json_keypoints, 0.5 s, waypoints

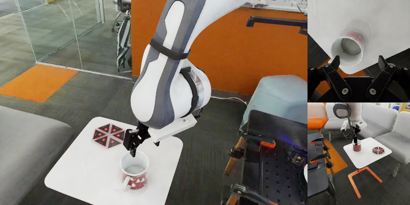R 480 37 119, 6 11 -99, -50 -86 -13, 88. Camera 312 412 632, 29 -73 -61, -91 -40 5
{"arm": {"points": [473.1, 23.4, 238.3, 507.1, 82.8, 126.0, 453.4, -9.6, 112.5]}}

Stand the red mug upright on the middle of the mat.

{"arm": {"points": [466.7, 23.3, 237.5, 501.2, 83.1, 125.4, 448.0, -10.0, 111.6]}}
